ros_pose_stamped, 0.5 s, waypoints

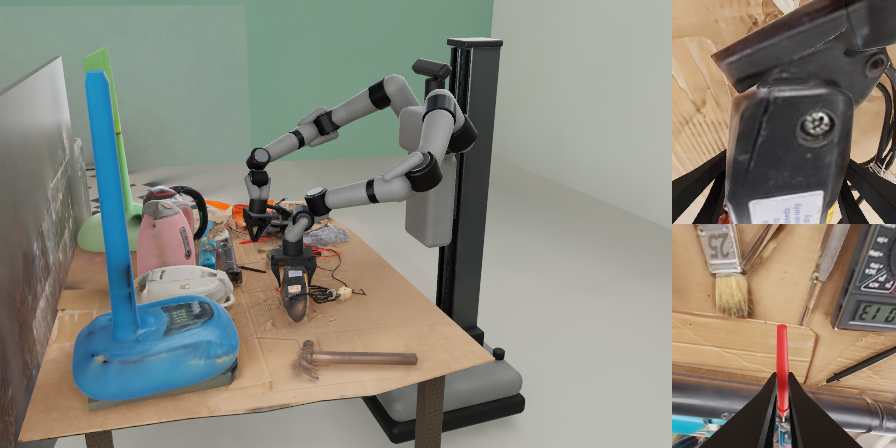R 505 -185 67, 15 1 -99, -9 100 -1, 8. L 475 163 60, -1 0 -100, -97 23 1, 74. Camera 914 1700 813, -32 -88 -34, -94 34 0
right_pose: {position: {x: 0.5046, y: -0.1851, z: 0.0671}, orientation: {x: -0.044, y: 0.996, z: 0.000, w: 0.076}}
right_gripper: {position: 0.0080}
left_pose: {position: {x: 0.4754, y: 0.1632, z: 0.0604}, orientation: {x: 0.619, y: -0.785, z: -0.004, w: 0.006}}
left_gripper: {position: 0.0744}

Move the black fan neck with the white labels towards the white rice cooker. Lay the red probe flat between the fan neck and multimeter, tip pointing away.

right_pose: {position: {x: 0.5014, y: -0.1797, z: 0.0700}, orientation: {x: -0.046, y: 0.996, z: -0.001, w: 0.071}}
right_gripper: {position: 0.0000}
left_pose: {position: {x: 0.4799, y: 0.1636, z: 0.0636}, orientation: {x: 0.612, y: -0.791, z: -0.004, w: 0.005}}
left_gripper: {position: 0.0400}
